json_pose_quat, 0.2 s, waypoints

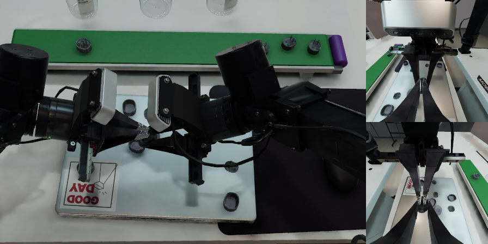R 307 7 116, 3 84 -54, 100 -2 1, 23. L 307 23 136, 0 -95 -30, -100 -1 1, 7. Camera -2 -4 724, 48 -5 -87, -2 -100 5
{"right": {"position": [0.307, 0.007, 0.116], "rotation": [0.331, -0.626, -0.615, -0.347], "gripper": 0.023}, "left": {"position": [0.307, 0.023, 0.136], "rotation": [0.418, 0.573, -0.568, 0.418], "gripper": 0.007}}

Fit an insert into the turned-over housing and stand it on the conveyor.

{"right": {"position": [0.308, 0.007, 0.116], "rotation": [0.330, -0.626, -0.615, -0.348], "gripper": 0.000}, "left": {"position": [0.307, 0.028, 0.134], "rotation": [0.403, 0.584, -0.579, 0.402], "gripper": 0.000}}
